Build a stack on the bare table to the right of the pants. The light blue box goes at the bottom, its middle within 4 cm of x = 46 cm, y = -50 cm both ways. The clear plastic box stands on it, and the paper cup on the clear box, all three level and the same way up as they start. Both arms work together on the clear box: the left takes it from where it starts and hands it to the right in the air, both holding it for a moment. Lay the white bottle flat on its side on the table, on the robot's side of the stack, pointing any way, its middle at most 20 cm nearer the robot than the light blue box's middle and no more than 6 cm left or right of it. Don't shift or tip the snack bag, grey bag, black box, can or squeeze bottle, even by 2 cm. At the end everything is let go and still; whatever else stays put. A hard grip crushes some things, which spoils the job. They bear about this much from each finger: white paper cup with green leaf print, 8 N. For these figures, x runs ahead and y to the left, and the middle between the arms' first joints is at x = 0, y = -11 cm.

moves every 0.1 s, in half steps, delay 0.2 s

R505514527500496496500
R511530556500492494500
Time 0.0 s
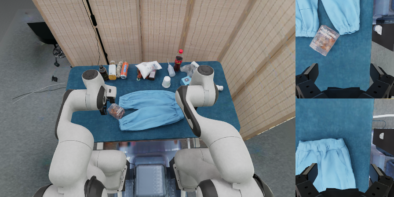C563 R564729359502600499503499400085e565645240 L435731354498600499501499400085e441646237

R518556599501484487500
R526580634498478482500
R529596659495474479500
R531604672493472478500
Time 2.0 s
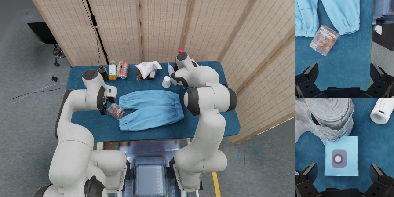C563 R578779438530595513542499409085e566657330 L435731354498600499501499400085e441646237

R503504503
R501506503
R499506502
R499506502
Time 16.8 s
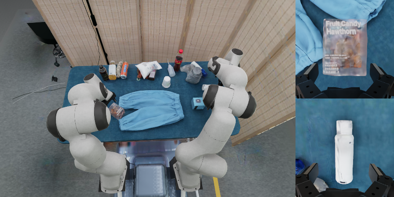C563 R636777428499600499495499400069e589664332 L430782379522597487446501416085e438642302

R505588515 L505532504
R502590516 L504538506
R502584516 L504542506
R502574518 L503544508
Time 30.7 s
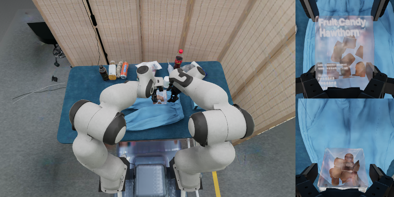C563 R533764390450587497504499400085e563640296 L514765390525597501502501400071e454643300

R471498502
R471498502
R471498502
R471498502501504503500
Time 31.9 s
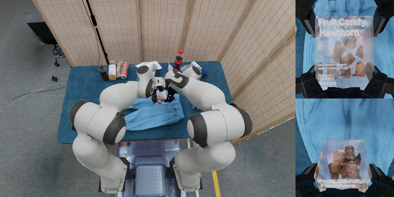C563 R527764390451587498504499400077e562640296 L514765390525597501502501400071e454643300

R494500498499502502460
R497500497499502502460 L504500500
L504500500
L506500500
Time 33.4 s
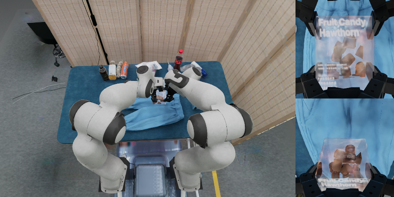C563 R526764390450587499502500400071e562640295 L513765390525597501501501400071e454643300

L504500501500496500514
L504500501500496500514
L504500501500498500509
R504500501 L493504502
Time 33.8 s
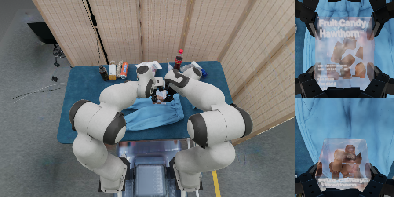C563 R526764390449586499501499400071e562640295 L514764390525597501503501400080e454643300

R507500503 L483508504
R507500503 L481508504
R507500503 L481508504
R508500501 L487508501
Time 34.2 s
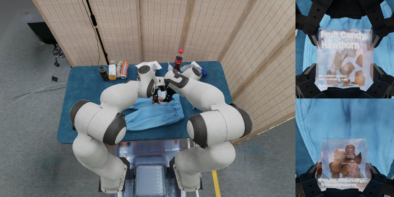C563 R525764390449586499501499400071e562640295 L516763390526597502504500400085e454643300

R506500500 L490508498
R506500500 L494506498
R506500500 L492480499
R506500500 L487454499
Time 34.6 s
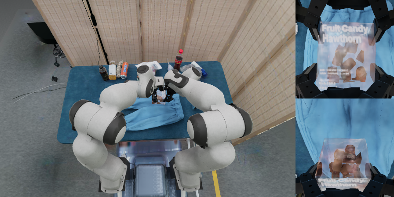C563 R525764390449586499501500400071e562640295 L514764390525597501503501400085e454643300

R532500501 L479422498
R557500502 L474394496
R587498501 L455380489499502504500
R610496499 L438380483500502506500
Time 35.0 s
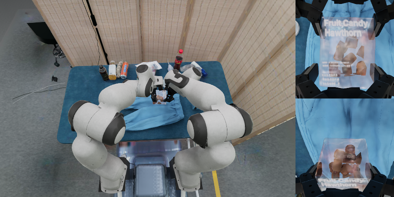C563 R528764391450587499501500400071e562640295 L513761391526597502503501400085e453642298

R627494497 L402400471499500515500
R636490496 L374420460498500521500
R644486499500496504490 L352438450498498527500
R647486501499494504490 L342448442497496529500
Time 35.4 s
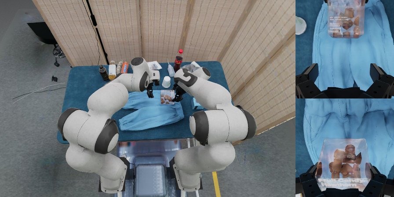C563 R545765391451587500500500400071e565640295 L505747391523597501501501400085e447639290

R651488502499494504490 L342452438497494529500
R652490505499494504490 L344452436500494528500
R653498509499496504490 L366456442501494526500
R656504512496494505490 L385460448500494522500
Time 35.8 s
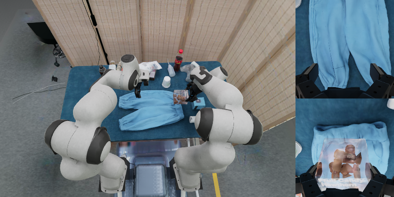C563 R568762390452587500501501400071e570640295 L483740386511599500500500400085e442637280

R653510515494494504490 L426470459501496515500
R650512517494494504490 L456480468500496511500
R615530518495494502490 L477486476501498509500
R581548518497494503490 L486490482500498506500
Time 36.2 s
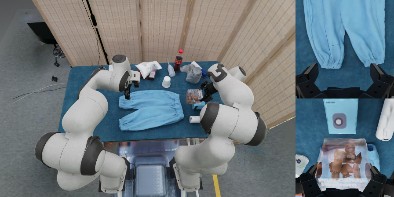C563 R592760389451587501501501400071e575641299 L468736381503600500501500400085e438637271

R539564515497494503490 L487490482500498506500
R510570512496492505490 L487488484500496506500
R499564515497494503490 L490488486500496504500
R497554518 L494490489
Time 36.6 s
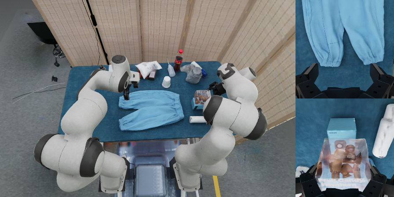C563 R606764389451587499501500400071e579644306 L466736381502600500500500400085e438637270

R496544522 L497492492
R493536523 L500498496
R493526523
R493520523504500506490 L502504501
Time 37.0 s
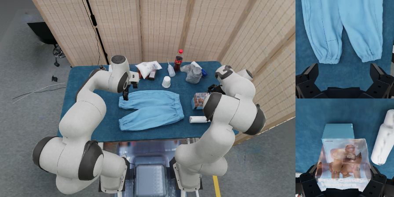C563 R606771388452588496503497400071e580646310 L465734379500600500502500400085e437637268

R493516523504500506490 L503504503
R493514523504500506490 L503502503
R493512523504500506490 L503502503
R493512523504500506490 L502502505
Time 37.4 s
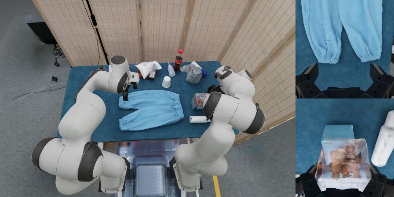C563 R606773388452588496503497400071e581647311 L465734378500600500502500400085e437637267

R495512519 L502502505
R498510512 L502502505
R497506507 L502502505
L502502505
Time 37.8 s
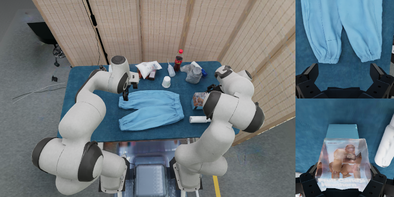C563 R606774391450587498503499400071e581648313 L465734378500600500502500400085e437637267

L500502504
R497500497 L500502504
R497500497 L500502504
R497500497 L500502504
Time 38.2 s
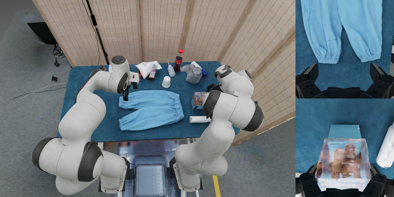C563 R605774392450587498503499400071e581648314 L465735378500600500502500400085e437637267

R498500495 L500502504
R498500495 L500502504
R500500496 L500502504
R500500496 L500502504
R500500496 L500500504
R500500496 L500500504
R500500496
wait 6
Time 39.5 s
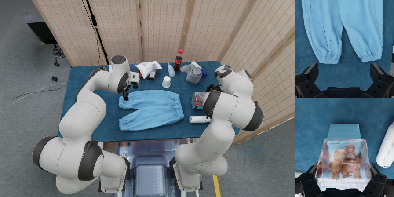C563 R605774391450586498503499400071e581648314 L465735379500600500502500400085e437637268

R501500498501500498514
R501500498501500498514
R500500500501500498514
R500498500501500498508
R501496503
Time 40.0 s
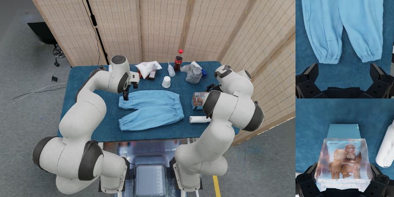C563 R605774391449586497503499400081e581648314 L465735379500600500502500400085e437637268

R503496503
R503496503
R503496503
R501496503
R502496501
R500496500
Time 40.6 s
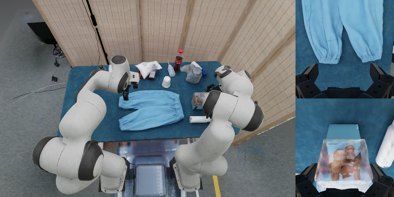C563 R605775391450586497503499400085e581648314 L465735379500600500502500400085e437637268

R509482499
R515468499
R524456498
R529448496
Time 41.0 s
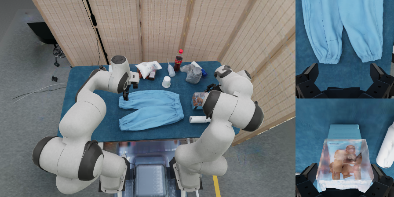C563 R606774392450587498503500400085e581648313 L465735379500600500502500400085e437637268

R536436495
R541430492493498502500
R523422507493500497500
R504420523492500493500
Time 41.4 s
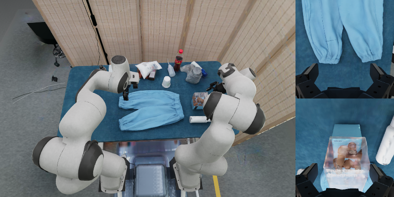C563 R609767392450587500503502400085e581646310 L465735379500600500502500400085e437637268

R452440546493502485500
R407464565493500478500
R373484576493500474500
R358498581494500470500
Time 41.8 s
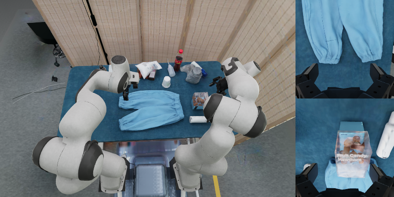C563 R609756397453588501503503400085e579645308 L465735379500600500502500400085e437637268

R359506579494502470500
R367506573494504470500
R376504573496504471500
R383502577496504471500
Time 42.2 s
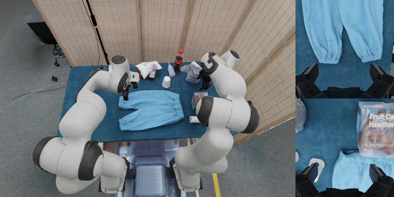C563 R587754411465594500504502400085e572644308 L465735379500600500502500400085e437637268

R384508586496504471500
R384516597497504469500
R386546602496504471500
R390572604498504471500
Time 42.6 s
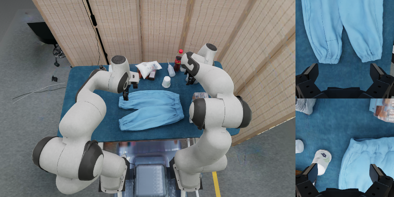C563 R566752420478598500504501400085e566645310 L465735379500600500502500400085e437637268

R403606598497504473500
R414628591497504475500
R433626579497504480500
R448614570496506483500
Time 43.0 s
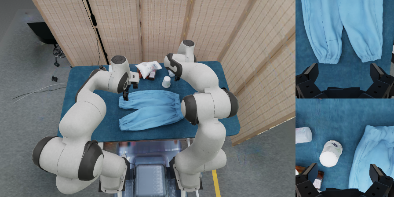C563 R547759431491600501505501400085e560650320 L465735379500600500502500400085e437637268

R473576554498506489500
R493542540499506491500
R508518529500504494500
R514506520500504496500
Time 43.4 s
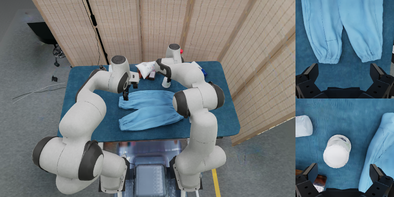C563 R538774438497600500505500400085e554659331 L465735379500600500502500400085e437637268

R513506516500506496500
R513510511498504495500
R512512509498504495500
R506512507
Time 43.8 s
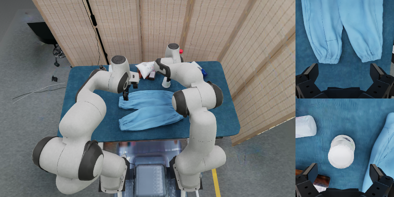C563 R538774440498600501504501400085e554661332 L465735379500600500502500400085e437637268

R500510504
R497506501
R496502500
R496498499
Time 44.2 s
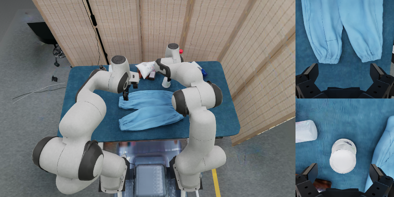C563 R539776441500600500503500400085e554662333 L465735379500600500502500400085e437637268

R497496497
R499496497
R501496496
R501496496
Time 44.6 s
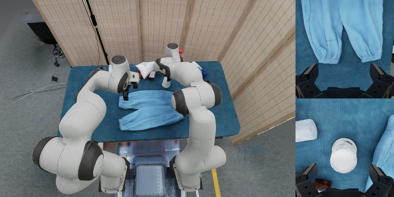C563 R539776442500600500503500400085e554662334 L465735379500600500502500400085e437637268

R501496496
R500496496
R500498496
R500498496
R500496496
R501496496
R501498496
R501498496
R501498496
R501498496
R501498496
hold
R501502496
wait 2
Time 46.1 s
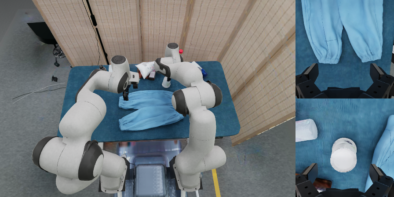C563 R539775441500600500503500400085e554662334 L465735379500600500502500400085e437637268

hold
hold
hold
hold
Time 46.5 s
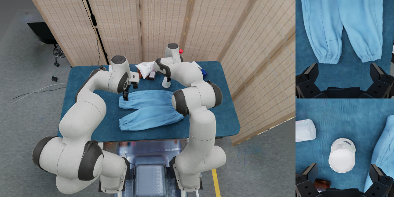C563 R539776441500600499503499400085e554662334 L465735379500600500502500400085e437637268

R498518510500500500495
R498538516500500500495
R497538518
R497552518
R497556520
R497550520
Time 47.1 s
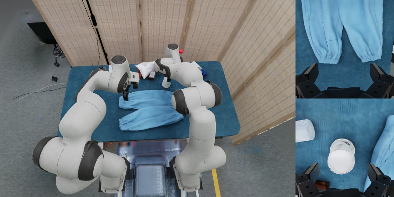C563 R539777440500600499503499400080e554663334 L465735379500600500502500400085e437637268

R497548520
R495544519
R495540519
R495536519
